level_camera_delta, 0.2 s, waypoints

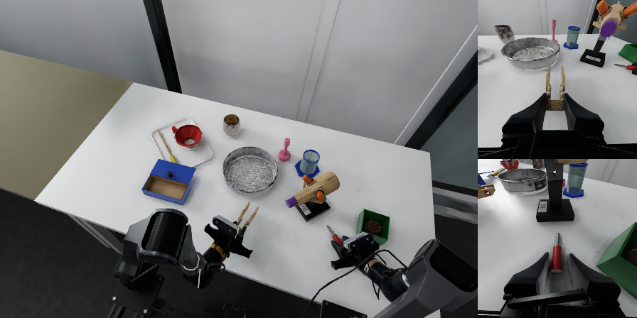R 328 914 312, -33 57 75, 92 2 39, 34. L -5 883 349, 47 47 75, 85 -1 -53, 30. Camera 928, 0 82 58, 100 1 0

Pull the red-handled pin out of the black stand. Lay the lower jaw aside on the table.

R499499501500499500501 L497514499499499500496
